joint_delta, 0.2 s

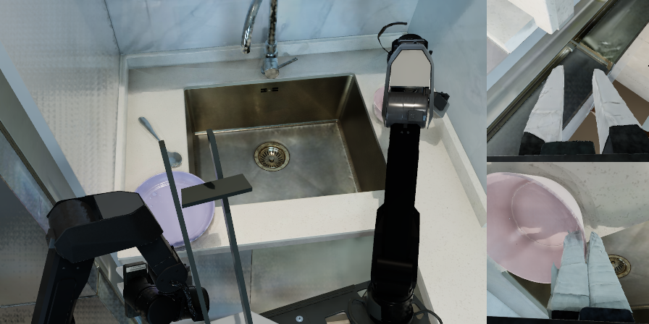R joints -33 114 -98 44 8 107, 386 -543 50, 14 -15 -98, -68 70 -21, 4. L joints -78 120 -42 42 67 -11, 168 181 31, 67 38 -64, -73 21 -65, 25. Camera -233 41 970, 54 -17 -83, -29 -96 0

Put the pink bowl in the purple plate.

R505455488539500466496 L500500500500500500501
